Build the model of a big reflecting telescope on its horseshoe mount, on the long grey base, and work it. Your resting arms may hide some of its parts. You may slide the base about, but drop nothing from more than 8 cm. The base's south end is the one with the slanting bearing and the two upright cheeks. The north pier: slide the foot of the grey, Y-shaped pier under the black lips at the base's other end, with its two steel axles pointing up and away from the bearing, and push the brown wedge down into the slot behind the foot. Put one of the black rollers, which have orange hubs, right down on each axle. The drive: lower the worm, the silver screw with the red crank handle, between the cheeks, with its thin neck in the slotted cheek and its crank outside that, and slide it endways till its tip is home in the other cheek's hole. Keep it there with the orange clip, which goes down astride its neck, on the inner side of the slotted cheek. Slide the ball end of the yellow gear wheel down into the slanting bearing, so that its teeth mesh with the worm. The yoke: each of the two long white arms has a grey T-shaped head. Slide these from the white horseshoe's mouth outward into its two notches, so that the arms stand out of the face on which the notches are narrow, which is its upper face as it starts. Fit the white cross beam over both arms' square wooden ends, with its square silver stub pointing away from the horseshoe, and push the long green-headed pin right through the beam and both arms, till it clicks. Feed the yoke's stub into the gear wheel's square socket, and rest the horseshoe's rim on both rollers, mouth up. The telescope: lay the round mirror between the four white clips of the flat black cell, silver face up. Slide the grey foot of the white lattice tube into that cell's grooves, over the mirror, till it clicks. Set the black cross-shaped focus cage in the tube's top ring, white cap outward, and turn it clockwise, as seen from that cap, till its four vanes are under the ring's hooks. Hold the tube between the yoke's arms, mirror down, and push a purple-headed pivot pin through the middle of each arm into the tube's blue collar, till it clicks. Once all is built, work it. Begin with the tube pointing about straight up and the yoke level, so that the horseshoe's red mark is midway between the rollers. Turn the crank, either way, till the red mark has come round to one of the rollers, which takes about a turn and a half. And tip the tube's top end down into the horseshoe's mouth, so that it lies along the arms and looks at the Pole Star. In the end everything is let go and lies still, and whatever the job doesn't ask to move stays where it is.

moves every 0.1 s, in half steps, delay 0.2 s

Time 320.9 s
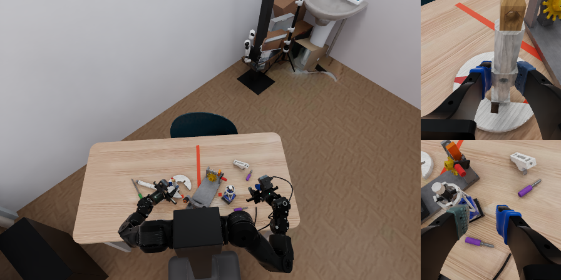C560 R549789348454564561588522543030e561759265 L453818365566533568572497431024e420765293

L483516508495502510490
L485516505495500510490
L486516501495498510490
L488516499495498510490
L486518499495498510490
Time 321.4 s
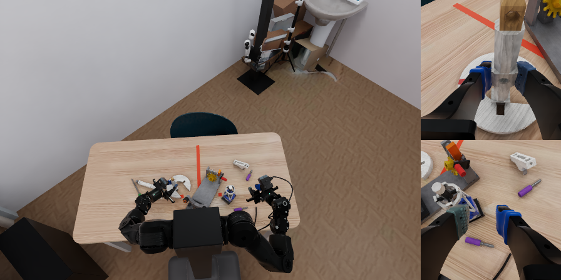C560 R549789348454564561588522543030e561759265 L452818366568533566570499429024e420765296

L484520496495498510490
L484518496495498510490
L486518499495498510490
L486520499493498509490
L486520497493498509490
L486518499495498510490
L486518499495498510490
L486518499495498510490
L486518499495502510490
L486520497495504510490
L486520499495504510490
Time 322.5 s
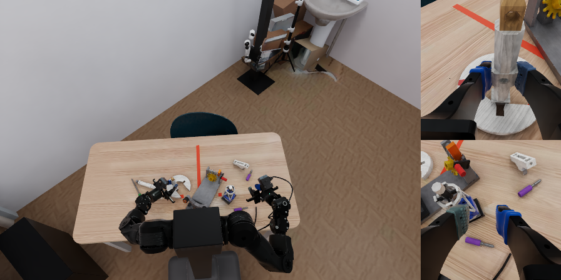C560 R549789348454564561588522543030e561759265 L453818366568532565569498428024e420765297

L488520499495504510490
L486520499493502509490
L484520496493500509490
L481518494495498512490
L481518494495498512490e489488507
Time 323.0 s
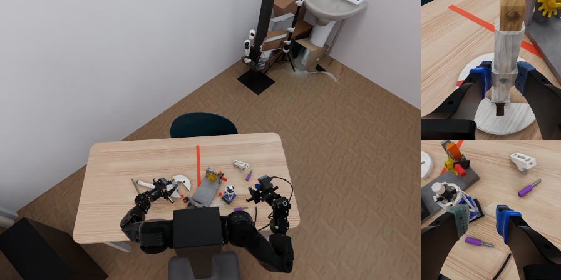C560 R549789348454564561588522543030e561759265 L453819366571532563567498426024e421765299

L479520492495498510490e487488507
L475520489495500512490
L473518493495498514490
L471520493495498514490
L474520495495498514490
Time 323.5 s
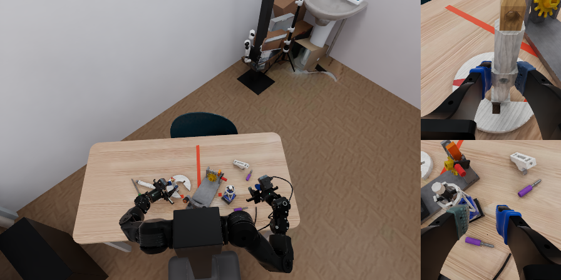C560 R549789348454564561588522543030e561759265 L452818365572532562566497425024e419764299

L478520496495498512490
L480520496495498512490
L482520496495498512490
L482518496495498512490
L482518496495498512490
L478520498495496512490
L480520498495496512490
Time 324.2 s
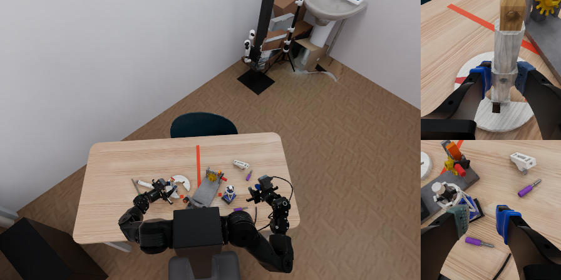C560 R549789348454564561588522543030e561759265 L451818365571532562566498425024e419763299

L480520498495498512490
L482520498495498512490
L482518498495498510490
L482518496495498510490
L482520496495498512490
L484520496495498512490
L484518498495498512490
L484520500495502512490
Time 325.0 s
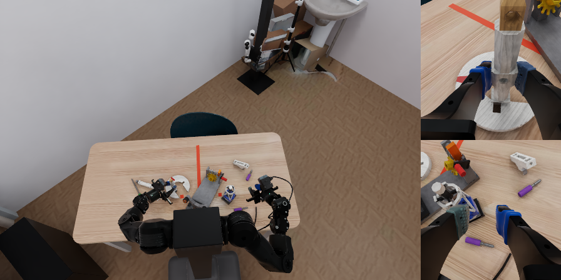C560 R549789348454564561588522543030e561759265 L451818365571532563567498425024e419763300

L484522500495506512490
L484522502495506512490
L483522504495504512490
L484522502495504512490
L484522500495504514490
L484522500495502514490
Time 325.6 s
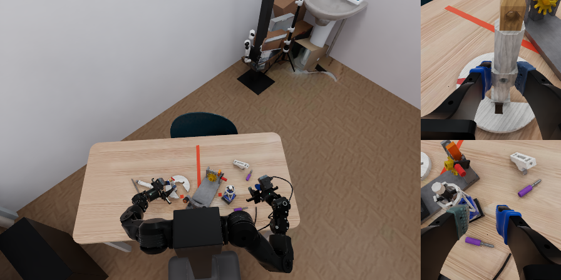C560 R549789348454564561588522543030e561759265 L451818365575531559563498422024e420763302

L484522498495500514490
L484522496495498514490
L484522496493498511490
L482522496493498513490
L484520496495498512490
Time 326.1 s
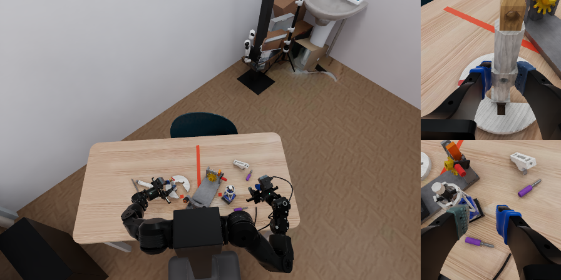C560 R549789348454564561588522543030e561759265 L451818366575531558562498421024e421763304

L482524496495498514490
L482522496495498512490
L482520496495498512490
L484520496495498512490
L484520496495500512490
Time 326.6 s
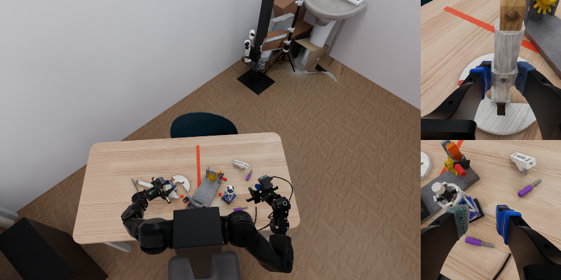C560 R549789348454564561588522543030e561759265 L451818366575531558562498421024e421763304

L482522496495498514490
L484522496495498514490
L482522496493498513490
L482522496495498512490
L482522496495498512490
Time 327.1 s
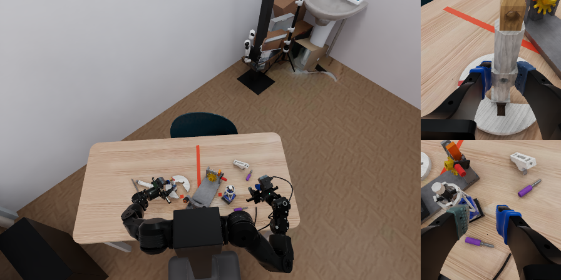C560 R549789348454564561588522543030e561759265 L451819366575531558562498421024e421763304

L482520496495498512490
L484520496495498512490
L484520496495498512490
L480522496495498512490
L479522494495498514490
L477522492495498514490
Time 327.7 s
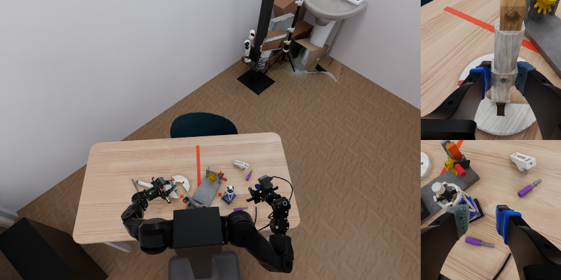C560 R549789348454564561588522543030e561759265 L451818366575531558562498421024e421763304

L477522492493498511490
L475522489493498511490
L475522489495498512490
L473522487495498512490
L473522487495498512490
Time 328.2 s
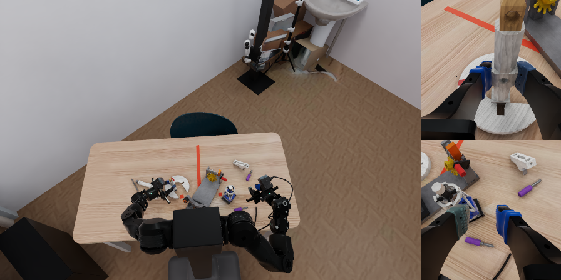C560 R549789348454564561588522543030e561759265 L450818366575531558561499421024e421763303

L475522489493498511490
L479522492493498511490
L481522494495498514490
L481520494495498514490
L481522492493498511490
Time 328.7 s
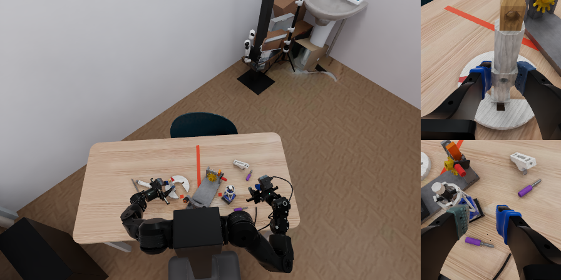C560 R549789348454564561588522543030e561759265 L449818365575531558562499421024e421763303

L479522492493498511490
L481522494495498512490
L483522494495498512490
L483522494495498512490
L483520494493498511490
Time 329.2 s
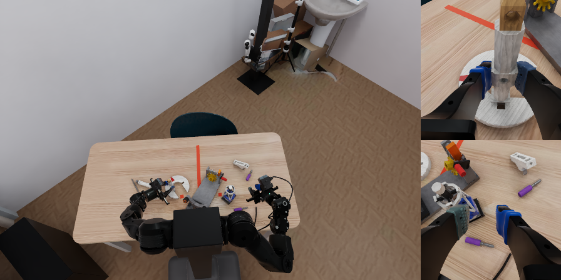C560 R549789348454564561588522543030e561759265 L448818365575531558562499421024e420763303

L483520494493498511490
L484522494495498512490
L483524492495498512490
L479522490493498511490
L475522487493498511490
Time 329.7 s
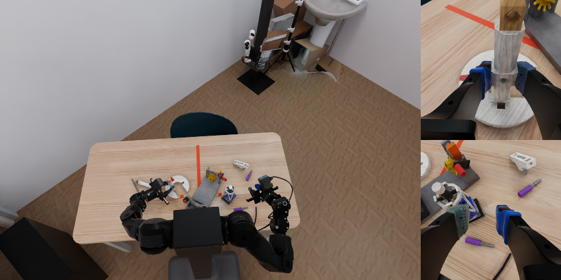C560 R549789348454564561588522543030e561759265 L448818365575531558562499421024e420763303

L471522485495498512490
L470522483495498512490
L470522483493498511490
L470522483493498511490
L473522487495500514490
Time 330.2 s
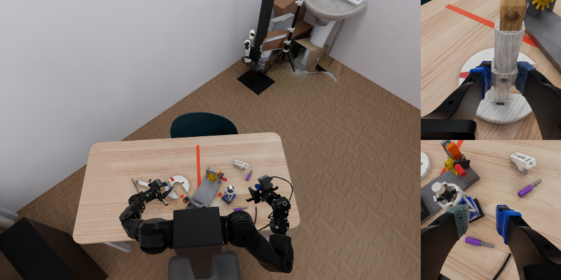C560 R549789348454564561588522543030e561759265 L447818363575531558562499421024e420763302

L477522490495500514490
L481522492493498513490
L481520494493498511490
L479522494493498513490
L481522492495498512490
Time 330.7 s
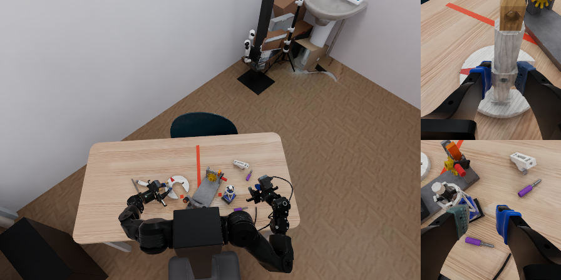C560 R549789348454564561588522543030e561759265 L446818362575531558561499421024e419762302

L483520494495498512490
L483522494493498511490
L483520494495498512490
L483520494495498512490
L483522492495500512490
L483522492493498511490
L483522494493498513490
L483522494493498513490
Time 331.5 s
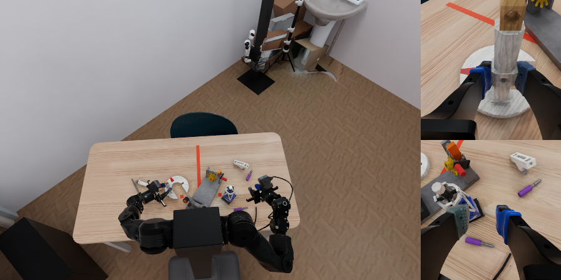C560 R549789348454564561588522543030e561759265 L445818362575531558562499421024e419762302

L483522492495498512490
L483522494495498512490
L483522492493500511490
L483522492493500511518
L483522494495498512518
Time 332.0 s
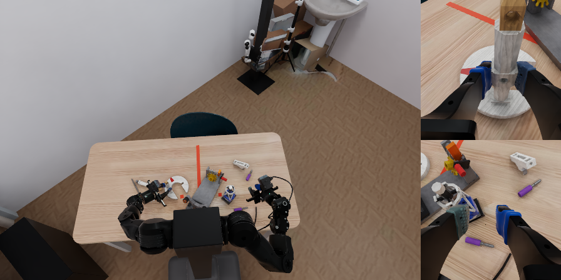C560 R549789348454564561588522543030e561759265 L445818362575531558562499421024e419762302

L484522494495498512515
L486520497495498512500
L486518497495498512500
L486518497495500512500
L484520494495500512500
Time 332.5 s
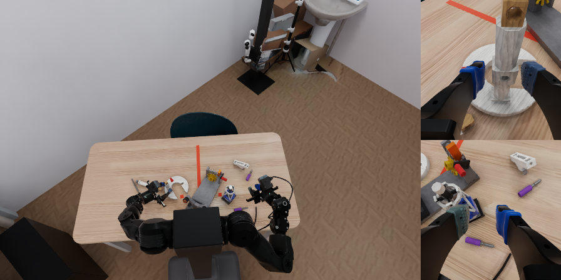C560 R549789348454564561588522543030e561759265 L445819362575532558561498421040e419762302

L484518496495498512500
L484518496495498512500
L484518496495498510500
L482518496495498512500
L467512485495498512500
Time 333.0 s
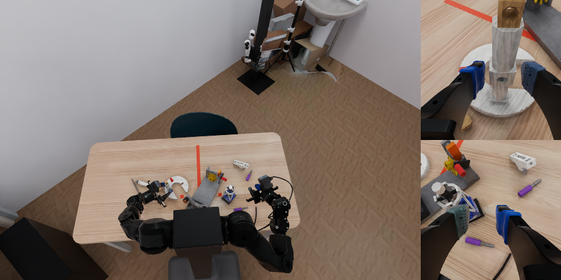C560 R549789348454564561588522543030e561759265 L445819361575532557561498421040e418762301

L453506473495498512500
L448512477489484509500
L455520485483472504500
L465524486480466502500
L464526482476464502500
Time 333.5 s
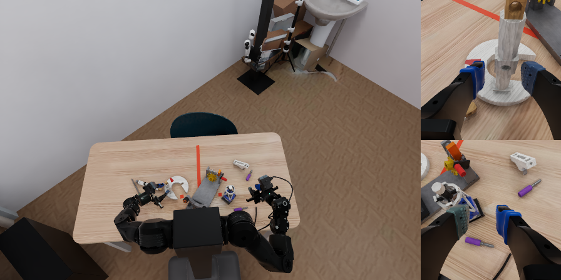C560 R549789348454564561588522543030e561759265 L440818360571533563568495426040e415760297

L462524482476464502500
L462526480476464504500e479482468
L462526478474464503500e479478472
L464524476470468501500
L462522478472468501528
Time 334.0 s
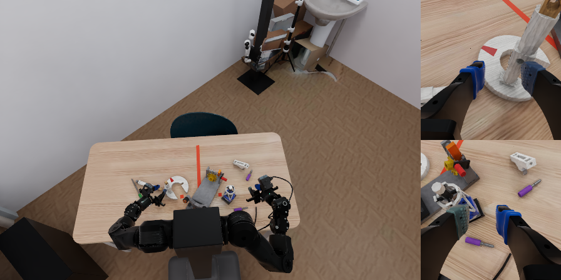C560 R549789348454564561588522543030e561759265 L435819359551538577586481453040e412758288

L462520480472466501528
L464520478470468501516
L464518480470468499500
L464516482470468499500
L464516482468470497500
